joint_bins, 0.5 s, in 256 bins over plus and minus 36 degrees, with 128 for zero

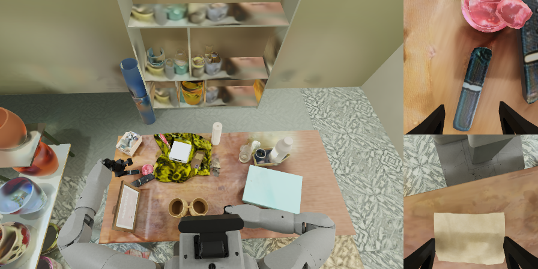R joints -34 -54 88 121 39 5 73, 215 -116 69, -25 6 -97, 22 97 0, 69. L joints 38 60 -58 -62 10 7 57, 599 522 86, 19 -29 -94, -93 -36 -8, 55. Camera 80 36 1452, 50 -3 -87, -4 -100 1

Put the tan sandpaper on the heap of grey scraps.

121 133 121 112 117 139 127 165 128 128 128 128 128 128 128 157
